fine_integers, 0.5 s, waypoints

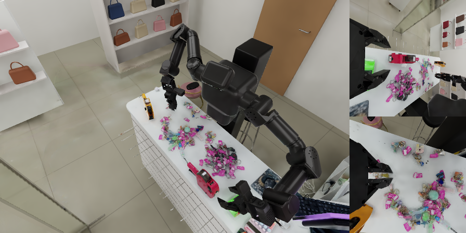R 72 -341 45, -2 21 -98, 99 15 1, 16. L 361 342 137, -6 -70 -71, -100 8 0, 79. Camera 808 438 1177, -46 -47 -75, -73 69 0
7183,-34103,4469,-19473,-22564,-2116,1648,36066,34209,13715,16759,-18222,6895,7918

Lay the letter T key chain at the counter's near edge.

-5551,-42239,4250,-12164,-26798,-1288,0,36078,34208,13729,16758,-18219,6919,8012
